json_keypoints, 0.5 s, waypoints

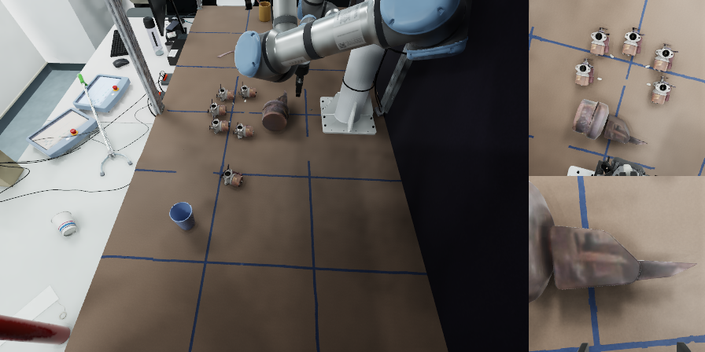R 251 -53 113, 0 -2 -100, -10 -99 2, 79. L 477 -13 531, -10 0 -99, 24 -97 -3, 7. Camera 364 1093 1017, 3 -56 -83, -100 -4 -1
{"right": {"points": [251.1, -49.9, 232.9, 256.1, -3.5, 111.8, 246.4, -101.6, 114.0]}, "left": {"points": [489.9, -13.5, 649.9, 480.4, -26.3, 530.2, 474.2, -0.5, 530.9]}}

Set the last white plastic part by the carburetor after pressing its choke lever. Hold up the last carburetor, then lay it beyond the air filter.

{"right": {"points": [165.8, -38.8, 203.5, 164.6, 10.6, 83.6, 167.7, -88.0, 83.5]}, "left": {"points": [490.0, -12.0, 650.1, 480.0, -22.2, 530.5, 475.2, -2.8, 530.9]}}
